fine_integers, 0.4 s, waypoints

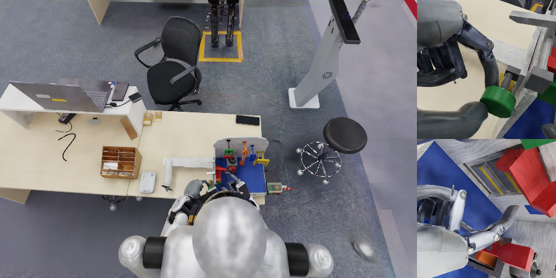R 346 -12 169, 7 100 -1, 100 -7 0, 71, tips 52 100 119, 45 190 111, 15 109 55, -1 115 59, -24 114 57. L 302 66 196, 15 -59 -79, -99 -8 -13, 13, tips 39 -123 84, 42 -135 125, 17 -105 64, 1 -110 63, -23 -110 63. Camera -19 39 1316, 47 3 -88, 4 -100 -1
34633,-1196,16897,-12674,-11801,-12613,7098,5187,10009,11904,4484,19025,11117,1535,10894,5477,-71,11535,5934,-2432,11385,5720,30156,6557,19577,19358,-18662,7840,1330,3927,-12316,8405,4248,-13520,12500,1685,-10517,6391,115,-10992,6322,-2254,-11011,6258

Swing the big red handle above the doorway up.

34633,-1196,19897,-12668,-11795,-12625,7663,5160,10143,11857,4471,18893,11173,1535,10894,5476,-71,11537,5921,-2432,11385,5720,30155,6551,19539,19349,-18680,7837,623,3962,-12275,8538,4246,-13499,12492,1685,-10517,6391,115,-10992,6321,-2254,-11011,6258
